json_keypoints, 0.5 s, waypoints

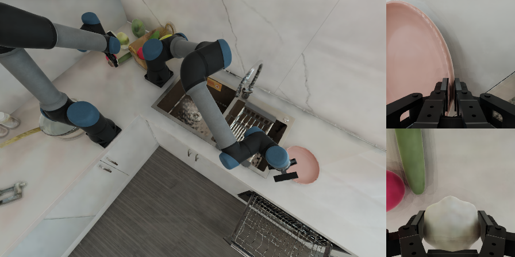R -265 129 83, 0 0 -100, 97 -26 0, 55. L 909 120 59, 37 33 -87, -64 -59 -50, 6. Camera 648 -296 947, -23 34 -91, 83 56 0
{"right": {"points": [-264.7, 129.2, 202.9, -301.1, 138.5, 82.9, -228.7, 119.2, 82.8]}, "left": {"points": [864.2, 80.6, 163.6, 900.1, 112.7, 52.9, 917.0, 128.2, 66.0]}}

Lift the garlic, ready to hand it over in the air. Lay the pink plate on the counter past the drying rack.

{"right": {"points": [-264.7, 128.9, 202.8, -281.9, 133.3, 82.8, -248.0, 124.2, 82.8]}, "left": {"points": [865.4, 80.6, 141.9, 903.3, 114.5, 32.7, 916.1, 126.2, 42.6]}}
